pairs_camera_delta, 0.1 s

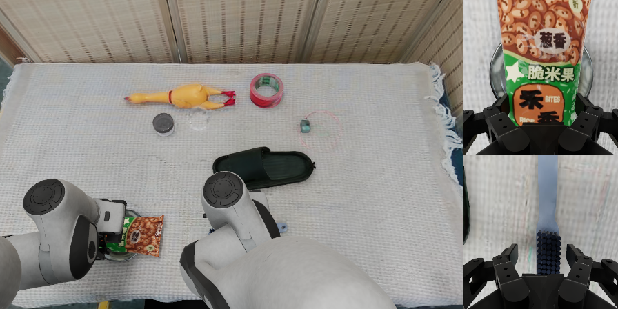R -1 192 845, 4 41 91, 13 90 -41, 62. L -320 207 851, 0 42 91, 0 91 -42, 79. Camera 893, 0 -42 -91

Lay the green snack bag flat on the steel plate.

R: position x=-18 y=-20 z=-63 rotation rx=-1.0 ry=-4.7 rz=+3.2 grip=-1 | L: rotation rx=-0.1 ry=+0.0 rz=+0.0 grip=-11
